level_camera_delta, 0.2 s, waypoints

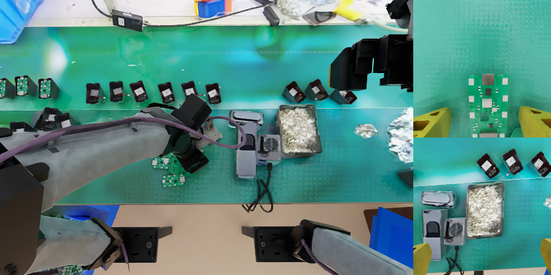R 270 255 218, 1 89 47, 100 0 -1, 94. L -43 548 180, 16 98 11, 57 0 -82, 57. Camera 561, 0 92 40, 100 0 0

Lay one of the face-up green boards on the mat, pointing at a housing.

L500502502499500501501
